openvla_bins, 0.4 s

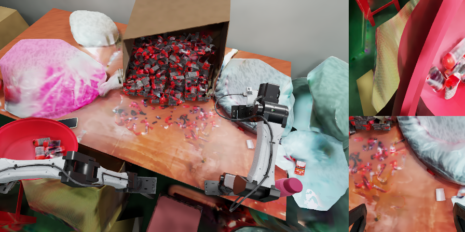R 307 -8 760, 2 0 100, 100 1 -2, 98. L -639 242 690, -41 27 87, 29 -87 41, 10. Camera 981, 0 -49 -87

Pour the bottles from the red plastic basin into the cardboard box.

128 128 128 128 128 128 255 118 132 121 127 121 130 0
